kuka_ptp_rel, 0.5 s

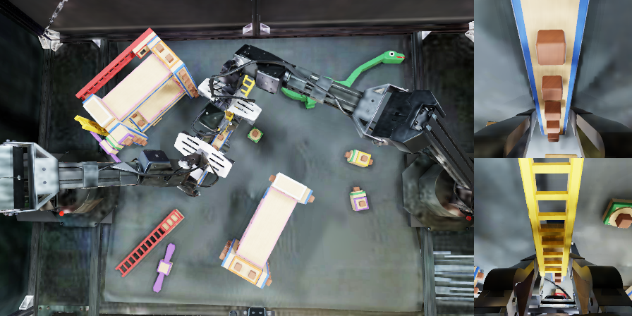R joints -29 48 -38 33 78 -93, 161 90 61, -45 29 -85, -52 -85 -2, 31. L joints 6 12 38 50 31 85, 129 101 16, 43 -26 -87, 52 86 0, 31. Camera -6 5 862, 10 6 -99, 0 -100 -6

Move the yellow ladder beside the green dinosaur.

R: PTP_REL {A1 -0.13, A2 0.19, A3 -0.33, A4 0.11, A5 0.27, A6 -0.07}
R: GRIP(0.0)
L: PTP_REL {A1 -0.05, A2 -0.11, A3 0.21, A4 0.43, A5 -0.31, A6 -0.15}
L: GRIP(0.0)
